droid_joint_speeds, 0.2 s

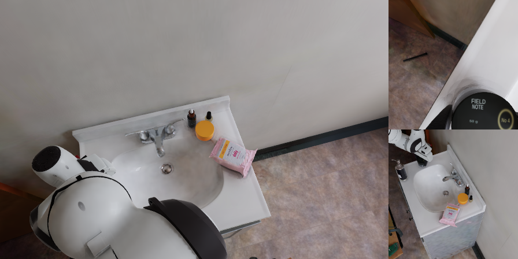R joints 0 17 25 -131 -13 145 52, 467 235 30, -4 1 -100, 47 -88 -2, 72. Camera 179 -40 894, 45 -12 -89, -30 -95 -2

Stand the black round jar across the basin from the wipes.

[0.03, 0.05, -0.04, -0.01, -0.07, 0.08, 0.06, 0.62]
